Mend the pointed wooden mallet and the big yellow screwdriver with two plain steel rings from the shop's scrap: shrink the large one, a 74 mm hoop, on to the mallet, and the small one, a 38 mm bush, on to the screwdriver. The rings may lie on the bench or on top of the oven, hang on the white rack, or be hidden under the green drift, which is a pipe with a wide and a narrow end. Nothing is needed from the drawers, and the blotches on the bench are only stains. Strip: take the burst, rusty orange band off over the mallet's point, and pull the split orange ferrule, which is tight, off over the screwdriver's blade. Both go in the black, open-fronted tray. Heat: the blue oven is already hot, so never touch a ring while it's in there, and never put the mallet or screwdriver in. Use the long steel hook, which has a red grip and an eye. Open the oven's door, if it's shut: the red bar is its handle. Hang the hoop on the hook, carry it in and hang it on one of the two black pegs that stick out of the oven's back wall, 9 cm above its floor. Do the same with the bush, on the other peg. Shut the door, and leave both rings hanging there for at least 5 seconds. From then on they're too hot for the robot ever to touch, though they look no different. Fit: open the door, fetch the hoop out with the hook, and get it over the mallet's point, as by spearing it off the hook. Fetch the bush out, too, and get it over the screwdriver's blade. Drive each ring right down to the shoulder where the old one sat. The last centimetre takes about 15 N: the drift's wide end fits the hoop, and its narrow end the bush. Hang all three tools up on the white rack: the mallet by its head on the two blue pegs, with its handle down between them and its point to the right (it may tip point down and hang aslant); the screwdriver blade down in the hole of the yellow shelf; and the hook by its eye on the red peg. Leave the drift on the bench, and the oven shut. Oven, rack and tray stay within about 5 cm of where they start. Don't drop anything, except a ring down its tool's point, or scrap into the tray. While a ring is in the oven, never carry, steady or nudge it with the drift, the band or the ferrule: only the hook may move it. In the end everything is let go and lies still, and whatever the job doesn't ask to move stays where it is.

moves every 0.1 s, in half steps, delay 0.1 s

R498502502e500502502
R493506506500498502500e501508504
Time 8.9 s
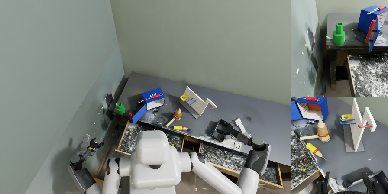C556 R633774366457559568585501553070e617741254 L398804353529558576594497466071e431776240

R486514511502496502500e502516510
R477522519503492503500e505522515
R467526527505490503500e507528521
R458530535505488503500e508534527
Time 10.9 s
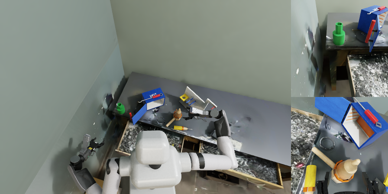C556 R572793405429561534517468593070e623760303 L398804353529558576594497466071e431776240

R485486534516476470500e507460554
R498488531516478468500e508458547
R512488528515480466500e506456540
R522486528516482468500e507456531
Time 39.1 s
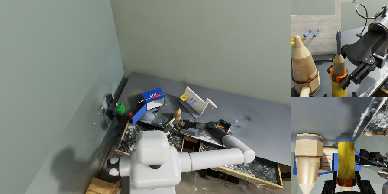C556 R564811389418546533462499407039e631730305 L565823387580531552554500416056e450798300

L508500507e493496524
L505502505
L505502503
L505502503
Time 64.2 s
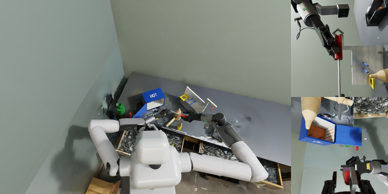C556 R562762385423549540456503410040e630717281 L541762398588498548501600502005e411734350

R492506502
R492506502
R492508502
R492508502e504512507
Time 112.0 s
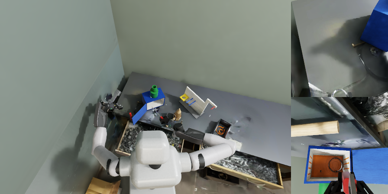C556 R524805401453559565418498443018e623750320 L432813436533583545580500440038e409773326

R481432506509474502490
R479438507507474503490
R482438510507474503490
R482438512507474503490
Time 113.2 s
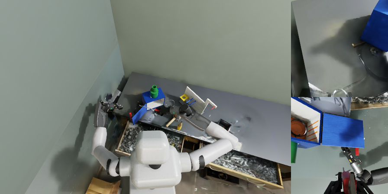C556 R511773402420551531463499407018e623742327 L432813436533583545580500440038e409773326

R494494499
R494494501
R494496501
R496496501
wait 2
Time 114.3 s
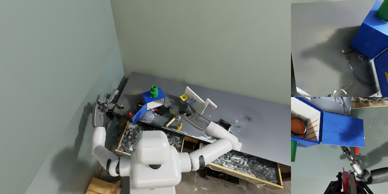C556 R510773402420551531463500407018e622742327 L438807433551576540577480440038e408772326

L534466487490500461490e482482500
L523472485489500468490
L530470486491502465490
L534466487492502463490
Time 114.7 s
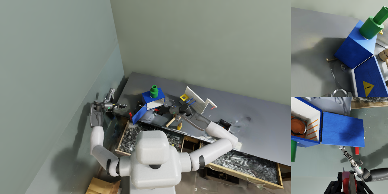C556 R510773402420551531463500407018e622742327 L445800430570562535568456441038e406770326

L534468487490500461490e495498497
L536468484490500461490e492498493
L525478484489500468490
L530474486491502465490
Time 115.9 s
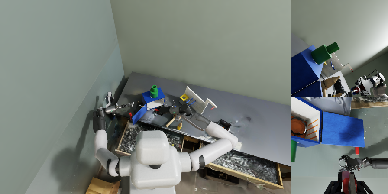C556 R510773402420551531463500407018e622742327 L465777421596494528508412454038e413778323

L535478482491502467490
L524486489493502479490
L511496494498502492490
hold
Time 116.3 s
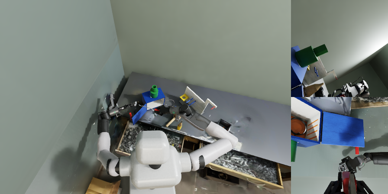C556 R510773402420551531463500407018e622742327 L471772419594478527491409459038e416782321

hold
hold
R489498504
R477498509
R471498510
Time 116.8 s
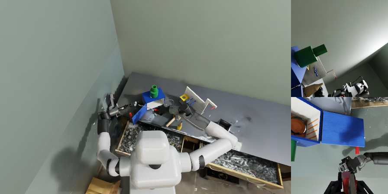C556 R509773403420551532463500407018e622743329 L471772419594478527490410458038e416782321

R471500510 Le477488497
R481502506 Le471484496
R481504506 L500508500
R477504509
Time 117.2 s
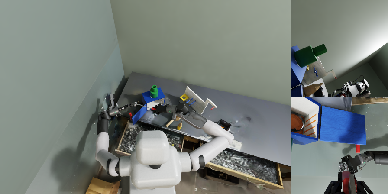C556 R504772404420550532463500407018e618745333 L471773419594478527491410458038e413780320

R473504510 L500494500
R485494505 Le471480498
R496486501 Le467476499
R500488502 L500508498
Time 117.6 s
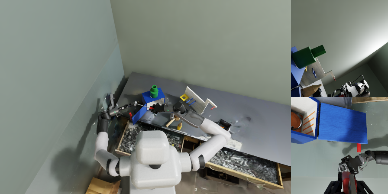C556 R500771406420551531463500407018e616746336 L471772419593477527490410458038e412779320

R500494500
L500496500500498498523
L500498500500500498523
L500502500500500500520
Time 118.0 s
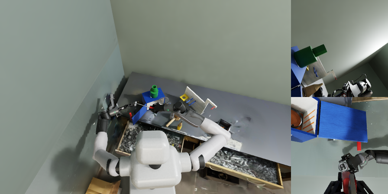C556 R500770406420551532463500407018e616745337 L471772419594477527490410458047e410778320

L498502502500498500505
hold
hold
hold
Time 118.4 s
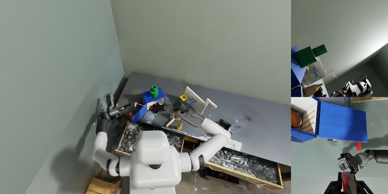C556 R500770406420551531463500407018e616745337 L471772419593477527490410458059e410778320

L490502500
L482504500
L476504503
L480502504e477476507
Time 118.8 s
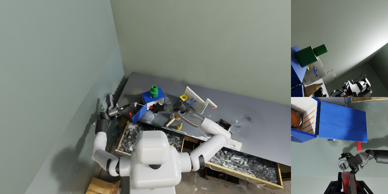C556 R500770406420551531463500407018e616745337 L469773419593477527490410458059e408777320

L484500503e477474507
L486500501499502504488
L488494502500500500488
L488490502500500500492
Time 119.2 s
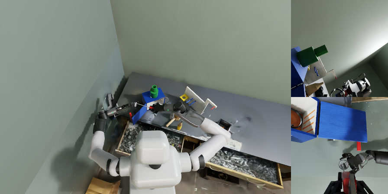C556 R500770406420551531463500407018e616745337 L466772419594478527491410458052e405773321

L490490502
L488490502
L490492502e482480502
L490494502e480478502
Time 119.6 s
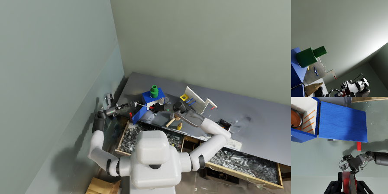C556 R500770406420551531463500407018e616745337 L464771419594477527490410458048e404772321

L492498502
L492494502
L492492502
L492492502
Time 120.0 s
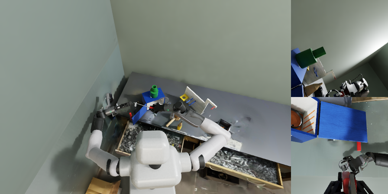C556 R500770406420551531463500407018e616745337 L463770419594478527491410458048e402769321

L492492502
L490492502e486482501
L490492502e484480501
L492496502
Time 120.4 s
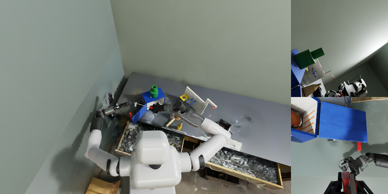C556 R500770406420551531463500407018e616745337 L461768419594477527490410459048e400768322

L496496501
L496496501
hold
hold
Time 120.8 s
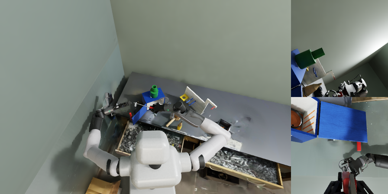C556 R500770406420551531463500407018e616745336 L461768419594478527491409459048e399766322

hold
R505508503502504500490e503502495
R520524508505512497490e512504481
R539544510509520496490e523504462
R555558507511526496490e532502448
R567568498509530496490e534498440
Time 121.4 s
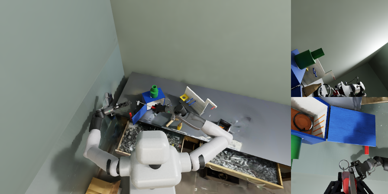C556 R506774409425549544453506412018e619746331 L460768419594478527491410458048e399766322

R569564489509532496490e534494438
R568556482507530494490e529488443
R552544477503522495490e521486455
R533528483502512498490e513490473
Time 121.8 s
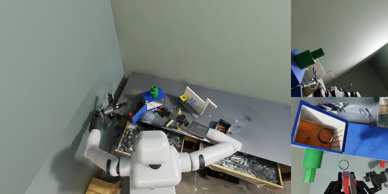C556 R519784408438547563435514426018e625744321 L460768419594478527491410458048e399766322

R512514491e506496489
R503506495
hold
hold
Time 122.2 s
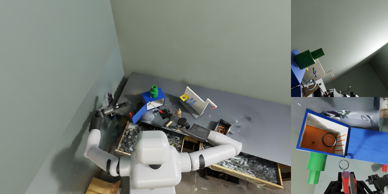C556 R522787407441547565432515428018e626743317 L460768419594478527491410458048e399766322

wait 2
R508510500498506502490e502500498
R530530506493520508490e504502489
R557558506486534511490e506500480
R578578500482544512490e507498476
R585582494481544508490e508498478
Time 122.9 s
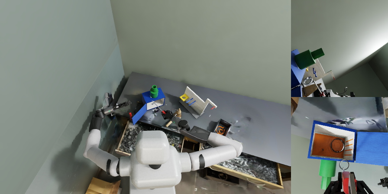C556 R530793408450547573419506441018e627743315 L460768419594478527491410458048e399766322

R561562489486530503490e505498485
R527528492494512501490e502498491
R505508497
hold
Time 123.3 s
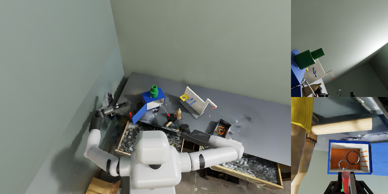C556 R540803407462551577410500456018e628743312 L460768419594478527491410458048e399766322

hold
hold
R492498512
R486500521500504500490
R479496527
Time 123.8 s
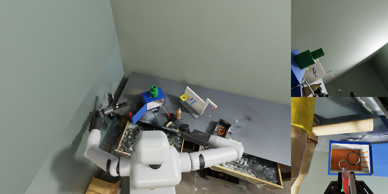C556 R540804408463552577410500457018e627744313 L460768419594478527491410458048e399766322

R477494525500504502490
R480496529500506502490
R480496521
R482496520502502500490
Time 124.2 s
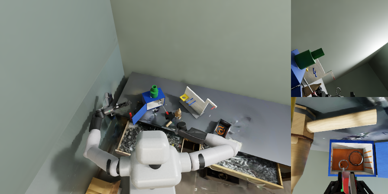C556 R537804413466552578408500460018e624749318 L460768419594478527491410458048e399766322

R483496524502504500490
R477496527
R479496527500504502490
R481496528
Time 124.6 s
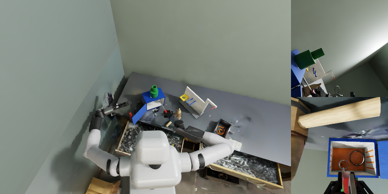C556 R535804418468552579407500463018e622753322 L460768419594478527491410458048e399766322

R480496523500502502490
R483496524
R483496526
R484494530500502500490
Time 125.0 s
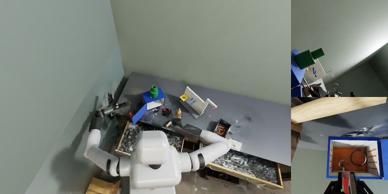C556 R532804422469552580407500464018e618756326 L460768419594478527491410458048e399766322

R481494528
R483494524
R485496524
R483496526
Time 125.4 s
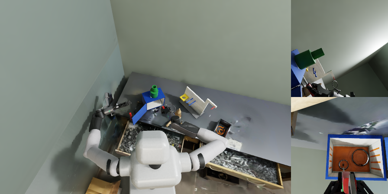C556 R530804427471552580406500465018e615758329 L460768419594478527491410458048e399766322

R481496528
R483496528
R483494528
R483494528
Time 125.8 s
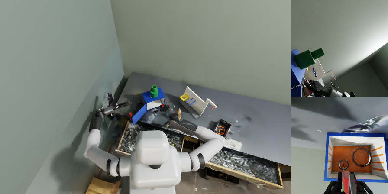C556 R528804433471552580406500465018e612759333 L460768419594478527491410458048e399766322

R481500516498500500490
R480506504496500499490
R485512499493500497490
R490514502491498496490
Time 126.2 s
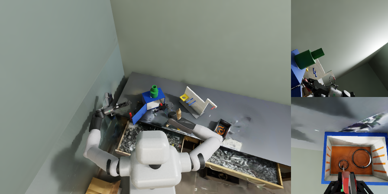C556 R526805435471554579406500466018e609760335 L460768419594478527491410458048e399766322

R499514504489498496490
R506514507489500498490
R507506494
R504498481
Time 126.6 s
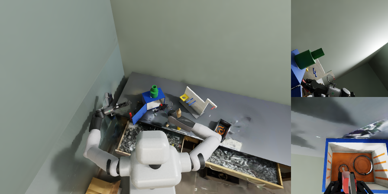C556 R527808435473560575406500466018e608760337 L460768419594478527491410458048e399766322

R508498472
R510502479
R510500479
R509500476
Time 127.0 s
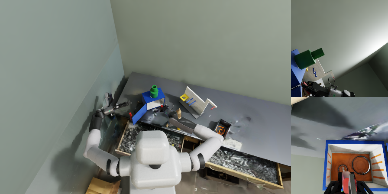C556 R528808431472560575406499465018e611760334 L460768419594478527491410458048e399766322

R510500471
R512502471
R510502478
R512500477502498498490
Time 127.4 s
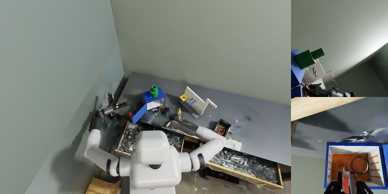C556 R530808426472560575406499465018e614758331 L460768419594478527491410458048e399766322

R513498475502496500490
R517502472500494500490
R517504472
R517502472500496500490
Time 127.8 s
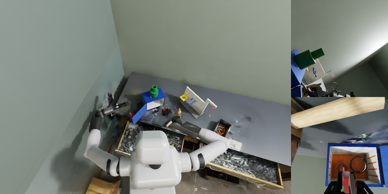C556 R533807421470560575407500463018e618756327 L460768419594478527491410458048e399766322

R515502472500494500490
R514504479
R512502479500496498490
R511502475
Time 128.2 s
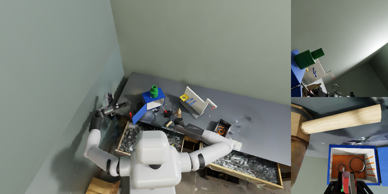C556 R535807417468559574408500460018e621752323 L460768419594478527491410458048e399766322

R517502472500496500490
R514502470500494500490
R519504472
R517504472500496500490
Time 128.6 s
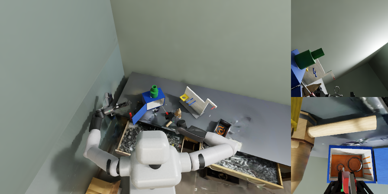C556 R538807412466559573409500458018e624748318 L460768419594478527491410458048e399766322

R512504477
R538470494499504496490
R559434506499510494490
R574406521504514491490
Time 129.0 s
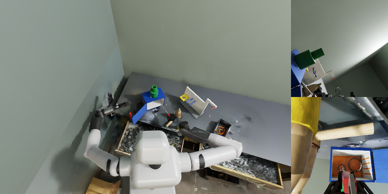C556 R543804409467560572409500458018e627743314 L460768419594478527491410458048e399766322

R574404521504516491490
R572412520505516493490
R568418520505516495490
R551448518503514497490
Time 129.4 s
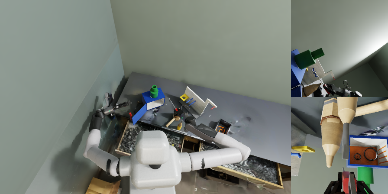C556 R558787412478561576405505469018e630734308 L460768419594478527491410458048e399766322

R532472516504510499490
R521488510500508500490
R521490510500508500490
R518488508502508500490
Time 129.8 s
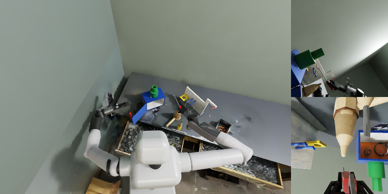C556 R564782414484560578403505476018e631731306 L460768419594478527491410458048e399766322

R516490507502508502490
R514492507
R512498508500506500490
R510502508500506502490
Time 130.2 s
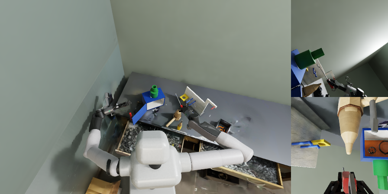C556 R567781416487560579402505480018e631731306 L460768419594478527491410458048e399766322

R502506508501504504490
R503510505500504502490
R503510503500506502490
R501510504500506502490
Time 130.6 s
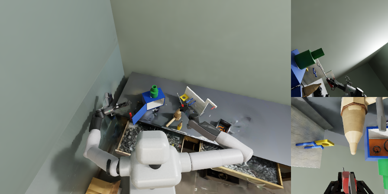C556 R569781417490559580401504485018e631731306 L460768419594478527491410458048e399766322

R501512504498504502490
R501512504499504504490
R503510505
R501512504498504502490
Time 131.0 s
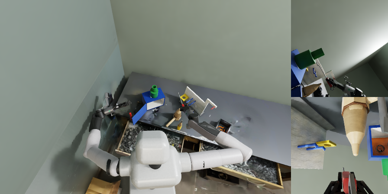C556 R570782418492558581401502488018e631732307 L460768419594478527491410458048e399766322

R501510504500506502490
R501510504500504502490
R500510502498504502490
R498508502
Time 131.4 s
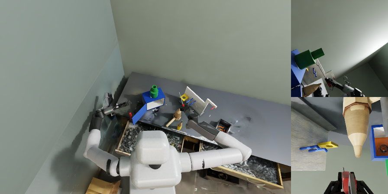C556 R572783419494558581400501492018e630733308 L460768419594478527491410458048e399766322

R494506499
R496504499
R496504499
R496504499
R496502499
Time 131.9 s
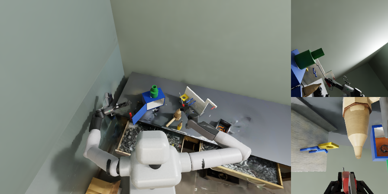C556 R572784419494558581400500493018e630733308 L460768419594478527491410458048e399766322

hold
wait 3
L503504497503500505500e496496499
L509512492515502521500e487484497
L515522485530504545500e474468495
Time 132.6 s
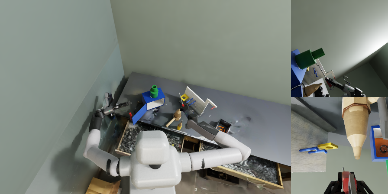C556 R571784419494558581400500493018e630733309 L461769419594481527494410456048e398765321

L512526477543506560500e463452489
L502534471554510570500e456442485
L490540463559516575500e455436479
L477540460560520573500e457434472
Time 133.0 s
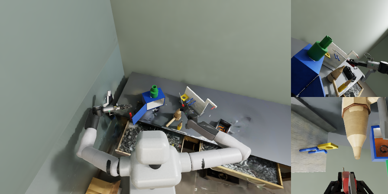C556 R571784419494558581400500493018e630733309 L462777414596517521527435429048e391756319

L466538456560524569500e460434466
L464534455552526561500e466442464
L467526458543526550500e475450467
L475518467532522536500e482464471
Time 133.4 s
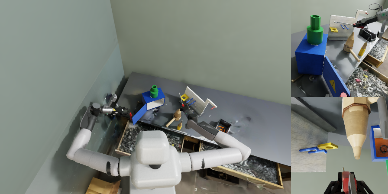C556 R571784419494558581400500493018e630733309 L454785406583552520533484407048e384744313

L485508477519514521500e490478482
L496502491508506507500e496492491
hold
hold
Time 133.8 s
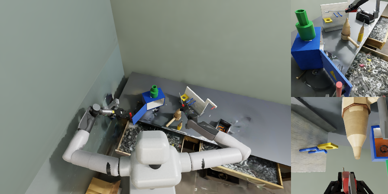C556 R571784419494558581400500493018e630733309 L452787403577560520526499403048e382740309

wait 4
L511508502
L519514504
L525520503
L527520502
